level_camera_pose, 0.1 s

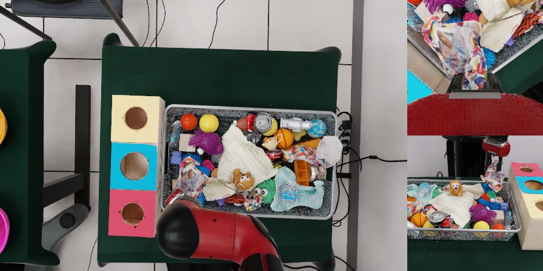R -29 848 -187, 0 100 0, 73 0 -68, 35. Camera 1031, 1 100 -1, 100 -1 0
R493712203500600500573500432035

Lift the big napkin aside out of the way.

R493713207500600500571500430000
